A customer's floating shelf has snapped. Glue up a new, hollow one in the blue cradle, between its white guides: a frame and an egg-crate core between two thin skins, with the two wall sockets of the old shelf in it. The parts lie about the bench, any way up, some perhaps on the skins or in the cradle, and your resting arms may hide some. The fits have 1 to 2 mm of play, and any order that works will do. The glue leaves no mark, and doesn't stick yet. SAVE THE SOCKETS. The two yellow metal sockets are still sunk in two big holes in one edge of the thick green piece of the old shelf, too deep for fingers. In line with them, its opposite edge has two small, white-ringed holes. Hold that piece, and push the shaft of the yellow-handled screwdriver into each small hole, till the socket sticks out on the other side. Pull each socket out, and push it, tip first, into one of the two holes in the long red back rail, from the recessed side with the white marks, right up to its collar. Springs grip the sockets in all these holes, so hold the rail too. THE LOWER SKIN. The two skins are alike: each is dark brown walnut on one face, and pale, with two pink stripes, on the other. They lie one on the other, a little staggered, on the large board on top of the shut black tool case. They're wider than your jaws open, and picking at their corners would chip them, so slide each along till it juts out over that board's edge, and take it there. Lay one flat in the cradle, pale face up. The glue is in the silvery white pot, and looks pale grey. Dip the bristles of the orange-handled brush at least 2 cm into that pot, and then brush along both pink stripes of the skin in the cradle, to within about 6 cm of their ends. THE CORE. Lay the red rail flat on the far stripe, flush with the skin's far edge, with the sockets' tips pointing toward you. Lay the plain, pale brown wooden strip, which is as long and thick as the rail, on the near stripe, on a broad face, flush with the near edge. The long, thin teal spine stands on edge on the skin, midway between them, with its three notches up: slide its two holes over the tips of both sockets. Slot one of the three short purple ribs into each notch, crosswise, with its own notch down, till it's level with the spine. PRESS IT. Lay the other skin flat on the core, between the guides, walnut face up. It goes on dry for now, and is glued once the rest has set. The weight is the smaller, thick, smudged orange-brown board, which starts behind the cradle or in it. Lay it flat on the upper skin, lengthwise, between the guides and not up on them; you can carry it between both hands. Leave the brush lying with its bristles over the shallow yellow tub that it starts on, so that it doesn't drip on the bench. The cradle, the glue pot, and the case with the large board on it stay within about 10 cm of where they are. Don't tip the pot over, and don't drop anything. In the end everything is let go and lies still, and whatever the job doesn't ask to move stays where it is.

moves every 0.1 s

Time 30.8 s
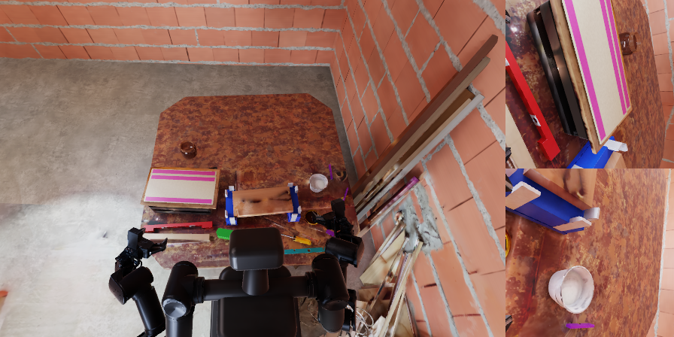C560 R578798364475560576595502530107e574790252 L394793335532556576592501460107e426782230

L502500503501501500500e500501502
L508499511502504502500e499504507
L517498522504509504500e498508515
L528496532507514506500e496511522
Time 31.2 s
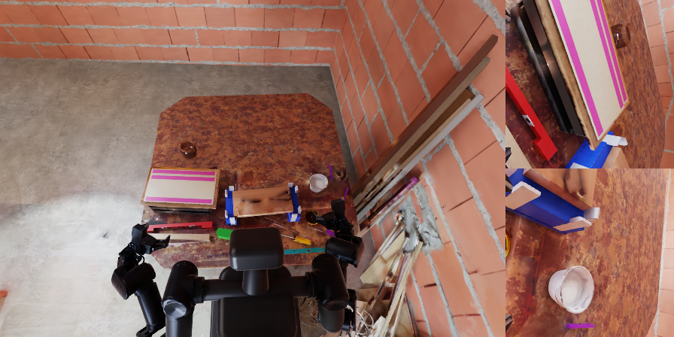C560 R578798364475560576595502530107e574790252 L398793341536555575588507453107e425784234

L538495540509518508500e496512529
L548493545510522510500e495513535
L557490547512526513500e495513541
L565489546513529516500e495512545
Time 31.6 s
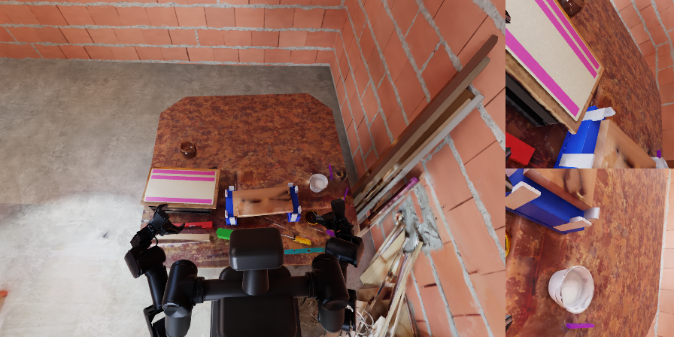C560 R578798364475560576595502530107e574790252 L417790359550553568564530430107e423789248

L572489542513530519500e495509548
L576490536513532522500e496506550
L577493529514533525500e496503551
L574496523514533527500e496499550
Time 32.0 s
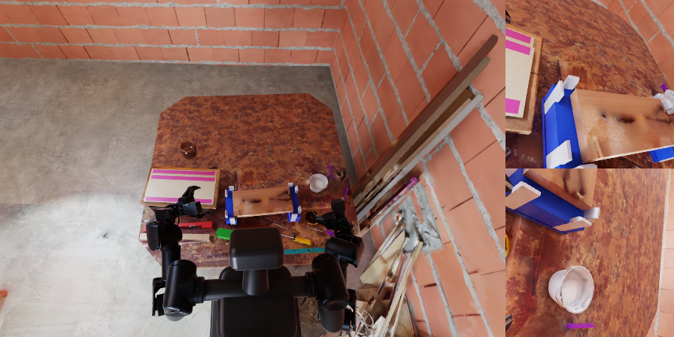C560 R578798364475560576595502530107e574790252 L447788374557562553512558419107e421791267

L568501515513533530500e495496548
L559505509513531531500e496493546
L549510505512529531500e496491541
L538513503512526530500e496490537
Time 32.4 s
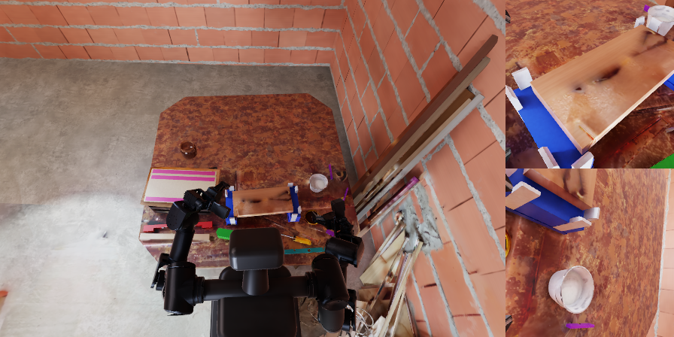C560 R578798364475560576595502530107e574790252 L468792378545579542451561437107e418789284

L527513502511523529500e496489532
L518513501509519526500e497490528
L512511502507515521500e498491522
L507508502505511516500e498493516
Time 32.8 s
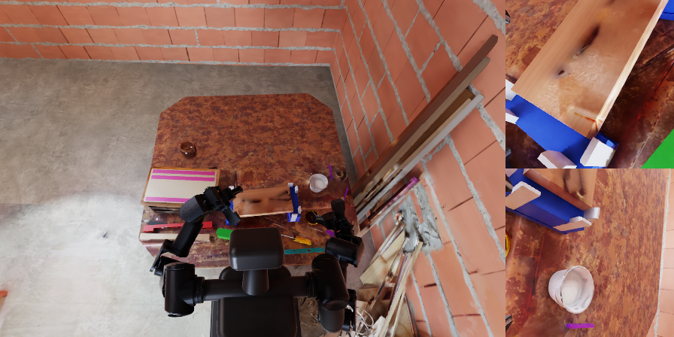C560 R578798364475560576595502530107e574790252 L475797379526587542420543459107e417785294

L503504502503506510500e498495510
L500502501502502504500e499498504
hold
hold
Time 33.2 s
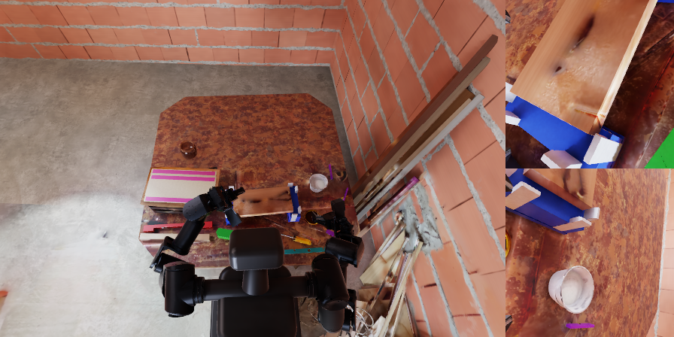C560 R578798365475560576595502530107e574790252 L476798379522588543416539463107e417784296

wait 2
R499500501e500500500
R497500503e501500502
R494501507501499501500e502501504
R492501511502499502500e503501506
R490502513501499503500e505501508
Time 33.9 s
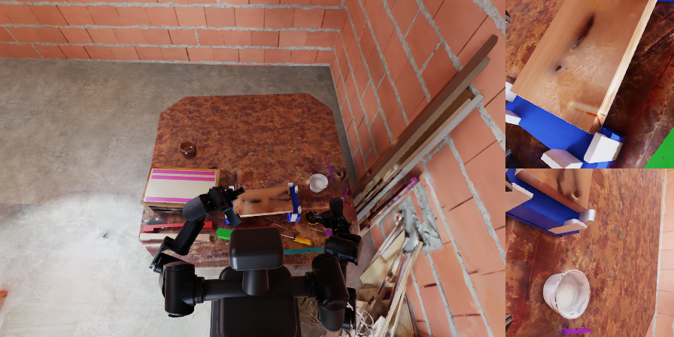C560 R575798367473558577595504531107e575790254 L475798379522588543416539463107e416784296

R487501516501498503500e506501511
R485501518502498503500e507501512
R482501520502499504500e507501513
R481501520501499504500e508501515
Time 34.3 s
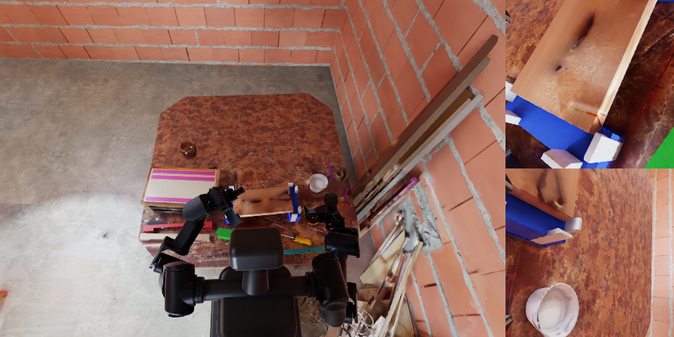C560 R568799374469555577594508532107e577790258 L475798379522588543416539463107e416784296

R479500520501498505500e509501517
R478500520501499505500e509500517
R478500520500499505500e510500518
R477499519499499505500e510499520
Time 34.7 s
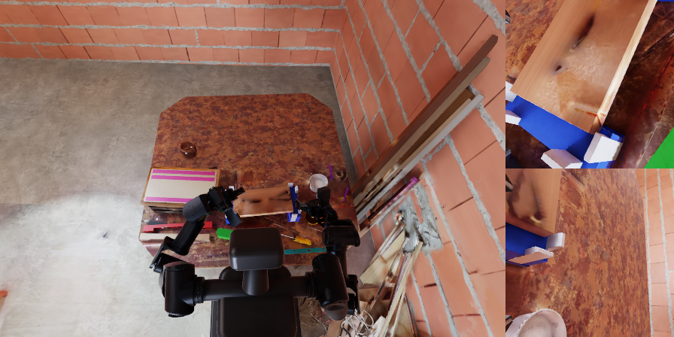C560 R558799382463552577593516534107e580790265 L475798379522588543416539463107e416784296

R477499518499500505500e510498520
R477499516498499505500e511497520
R478499514497499505500e511497521
R480499513496500504500e511496521
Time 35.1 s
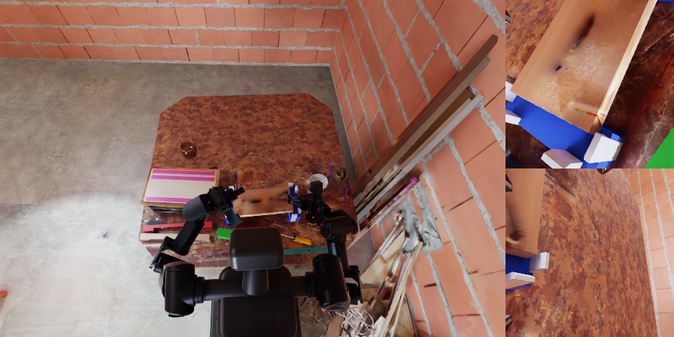C560 R548799387459552574591525533107e584789273 L475798379522588543416539463107e416784296

R481499510495501504500e511495520
R483499508495501503500e511494520
R486499506494500502500e511494519
R488499504493500502500e511493520
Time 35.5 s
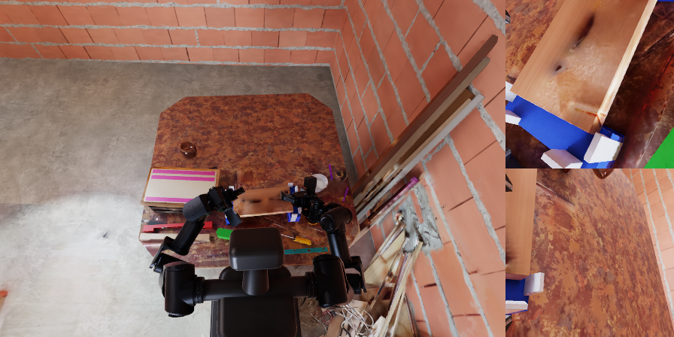C560 R540799389457557570590533529107e588787281 L475798379522588543416539463107e416784296

R491499503493501502500e510492519
R493500501492501501500e510492517
R495499499492501500500e510492517
R498498499492501500500e510491516
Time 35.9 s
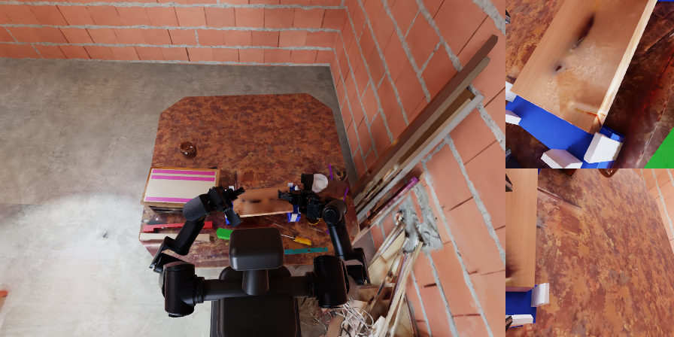C560 R537799388457565563590538523107e592784288 L475798379522588543416539463107e416784296

R500499498492501500500e509491515
R502499498492501499500e508491515
R503498497492501499500e508491514
R504497497493501498500e507491513
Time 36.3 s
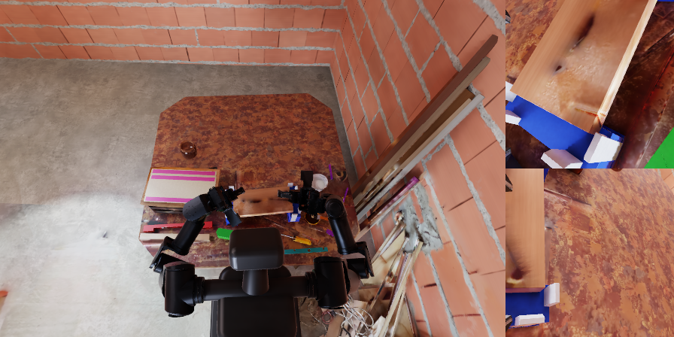C560 R538798386458572555590539517107e595781293 L475798379522588543416539463107e416784296

R506498497493501498500e507492511
R505498497494500499500e506493510
R506498498495500498500e505493508
R505498498495500498500e504494507
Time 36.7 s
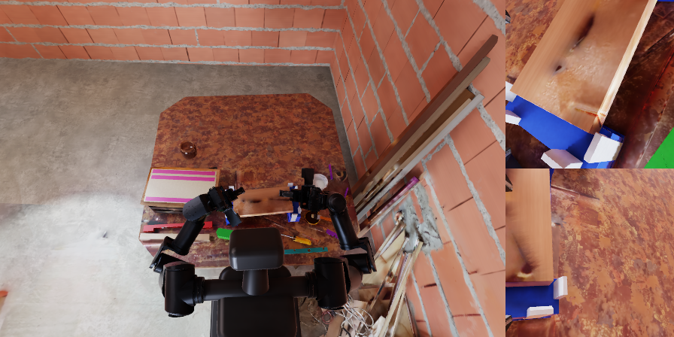C560 R540798384460578548591538513107e597778297 L475798379522588543416539463107e416784296

R504498499496500499500e503495506
R504499499e503497503
R503500499499500499500e502498501
Re501499501
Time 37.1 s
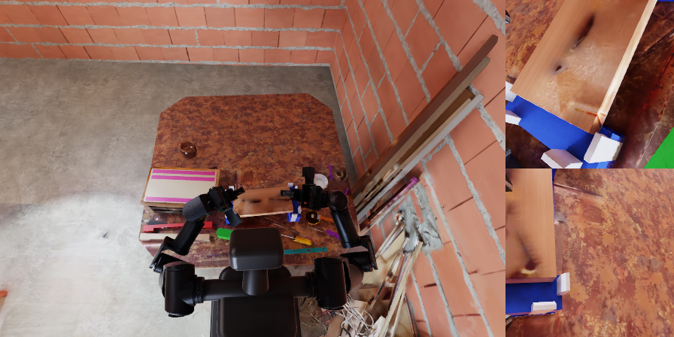C560 R541797384461580546592538512107e598777298 L475798379522588543416539463107e416784296

hold
hold
hold
hold
R500500500500500500460 L500500500500500500460
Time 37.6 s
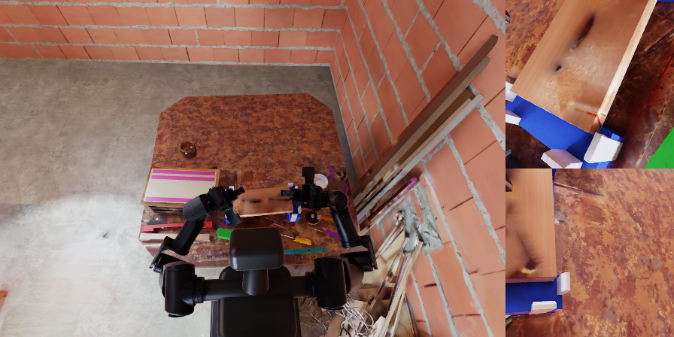C560 R541797384461580546592538512102e598777299 L475798379522588543416539463103e416784296

R500500500500500500460 L500500500500500500460
R500500500500500500460 L500500500500500500460
R500500500500500500478 L500500500500500500475
R500500500500500500490 L500500500500500500488
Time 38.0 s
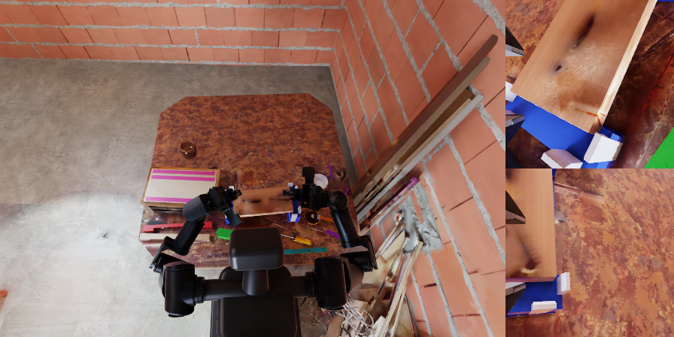C560 R541797384461580546592538512058e598777299 L475798379522588543416539463057e416784296

L500500500500500500495
hold
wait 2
R500506500 L501506500
R500512500 L501511501
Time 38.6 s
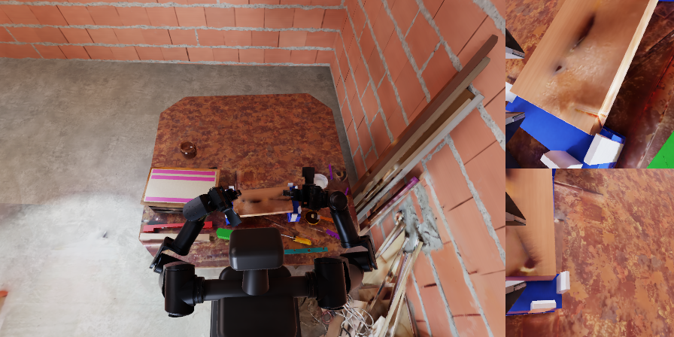C560 R541799384461580546592537513056e597777298 L476799380522587544416540463055e416784296

R499510500 L501511499
R498510499 L501511499e491496500
R499513500 L501514500e490496500
R499511499e504499495 L499511500
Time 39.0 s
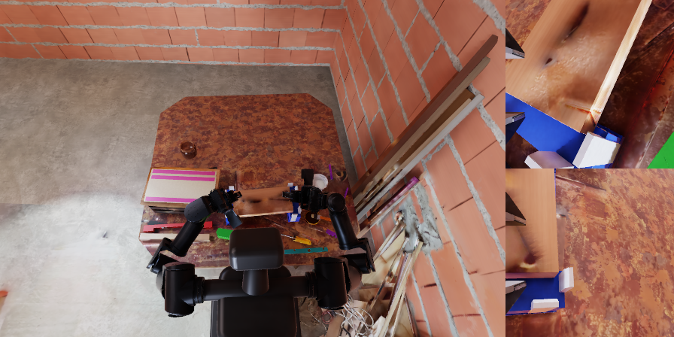C560 R541802384461580546592537513056e596779297 L476803380522587544416540464055e414784295

R499510499e505498495 L500510500
R501513499 L501512501
R496509498 L504509500
R492504498 L507504499
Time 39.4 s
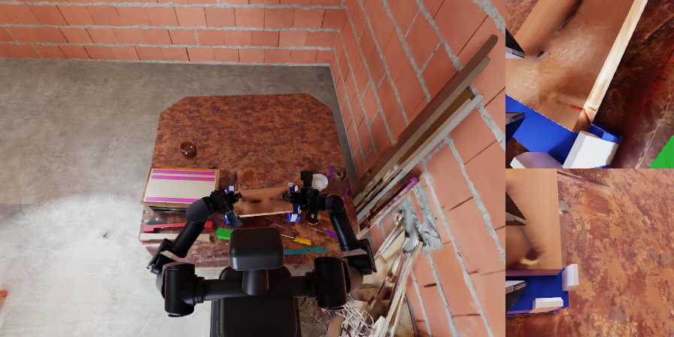C560 R540806384462580546592537512056e597779296 L476807380522588543416539463055e414784294

R491501499 L509501499e501498504
R491500500 L509500500e500498505
R491499500 L508499501
R489498500 L509499501
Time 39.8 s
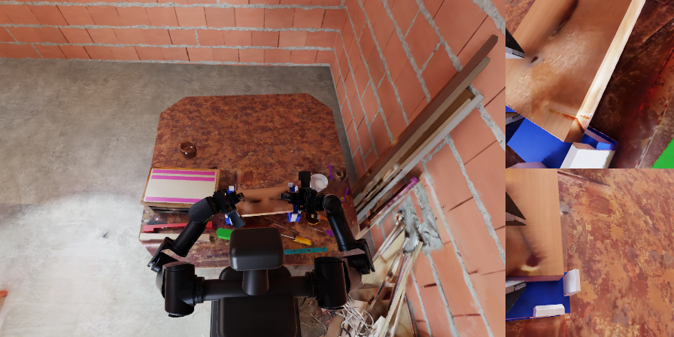C560 R539807384463581546593536511056e595779296 L478808380520588543415538463055e414783296

R490492499 L509493500
R490486498 L508487499
R491487499 L508487499500502497500
R492486499 L509485500501502497500
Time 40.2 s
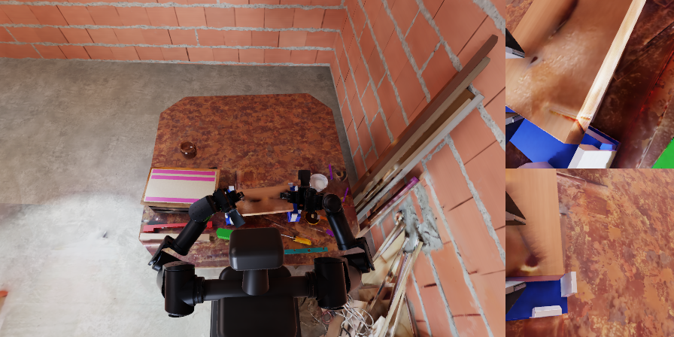C560 R538804384464581546593535510057e596779297 L478805380520588542415537462055e415783297

R491484498 L508483499
R491481499 L508480500e495493510
R492482499 L509480500e494492511
R491481499 L508481500
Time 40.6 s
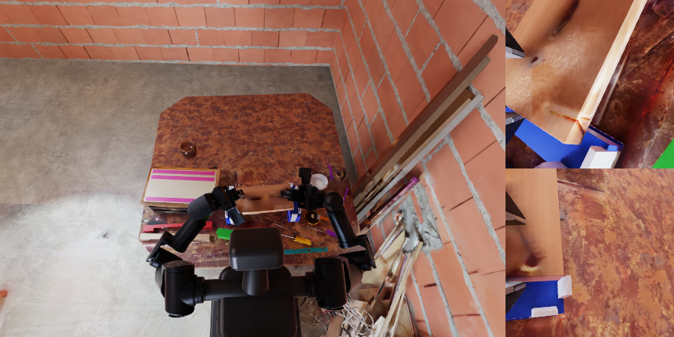C560 R538799384464581546593535510057e597777299 L478799380520588543415537462055e413781300

R491481499 L508481499
R491481499e511489506 L508481499
R491486498e511490504 L508485499e494492509
R492492497 L509490499e494493507
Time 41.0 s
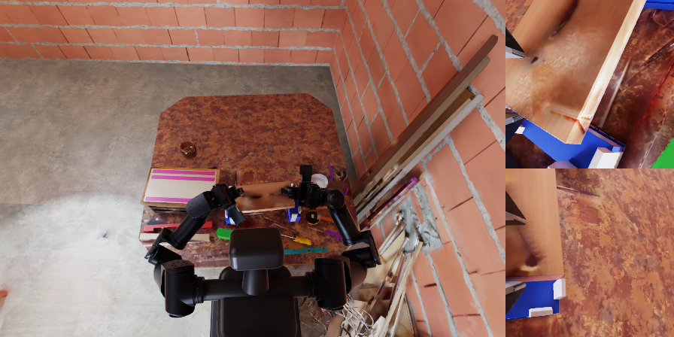C560 R539794384464581547593535510057e600774301 L478795380520588543415537462055e412779302

R490496497 L507495499
R491496497 L508496499
R491496497 L508496498
R491496498 L508496498
R491496498 L508496498
R491496497 L508497498
R491496497 L508497498
R491496497 L508497498
R491496497 L508496498
R491497497 L508496499
R491497497 L508497499
R491496497 L508497498
R490496503 L509496504
R490496508 L510496509
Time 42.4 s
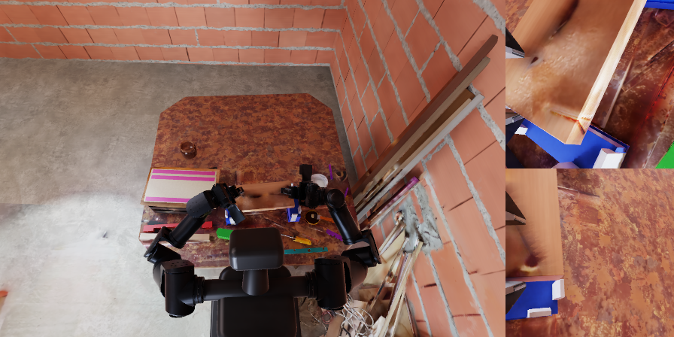C560 R538794385464581547593535510057e600773302 L478795382519588543415537462055e411778304

R491496511 L511495512500502497500
R492496512500499503500 L511495513500502497500e500490514
R491496512500499503500 L511495514501502498500e499489515
R490496512501498503500e499494511 L509495514
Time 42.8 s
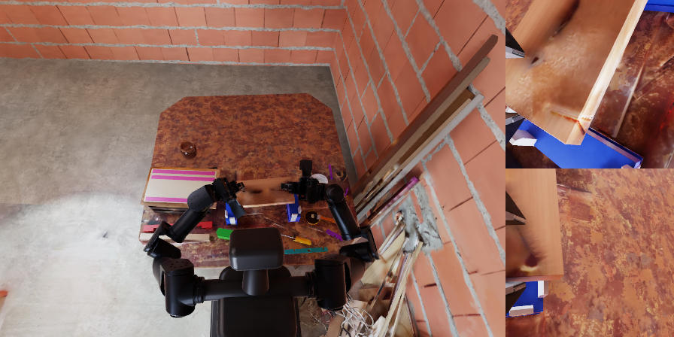C560 R539794391465581547593535509057e599772306 L479794388520588543415537462056e411775308

R490496508501498503500e500495508 L509496509
R492496508 L511496508500502497500
R492496511 L512496510500502497500
R492496512 L511495513501502498500e502490513
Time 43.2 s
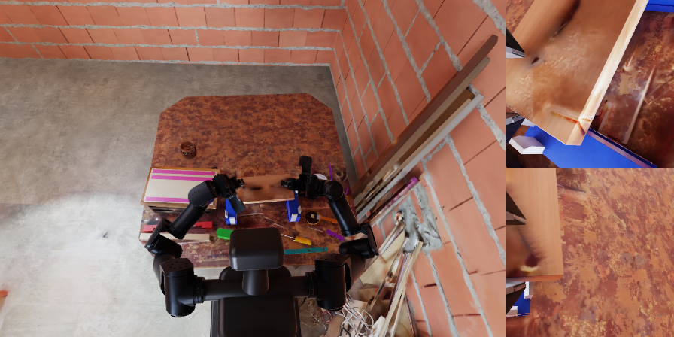C560 R539794395465581547593535509058e599770309 L479795392520588543415537462056e412773311

R491495513 L511495514501502498500e501489514
R490495512500498503500 L510495514
R489495507500498503500 L509495508
R491496508 L511495507500503498500
